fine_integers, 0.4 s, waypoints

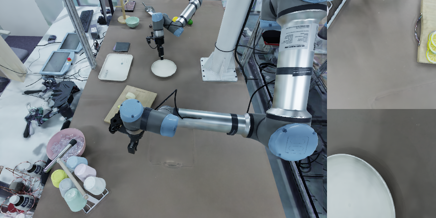R 449 -77 46, -9 34 -93, 23 -91 -35, 82. L 518 742 226, 6 -12 -99, -23 -97 10, 88. Camera 380 1120 1014, 3 -58 -81, -100 -4 0
44909,-7732,4578,-27589,-3522,657,8196,51789,74247,22551,30057,-3405,1147,8780

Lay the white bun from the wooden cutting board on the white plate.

45080,-7940,5611,-27586,-3507,642,8780,51790,74246,22553,30058,-3406,1148,8780
